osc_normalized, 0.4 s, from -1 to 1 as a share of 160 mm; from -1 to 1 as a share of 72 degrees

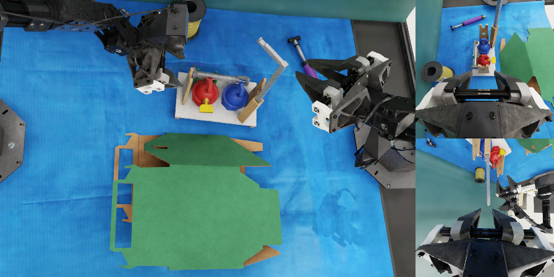R 44 -122 325, 64 53 -56, -64 77 0, 27. L 128 70 145, -6 -72 -69, -100 10 -1, 55. Camera -249 189 892, 29 -22 -93, -5 -98 21

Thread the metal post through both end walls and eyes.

[0.000, 0.000, 0.000, 0.000, 0.000, 0.000, 0.02, -0.001, 0.000, 0.002, 0.000, 0.000, 0.000, -0.98]
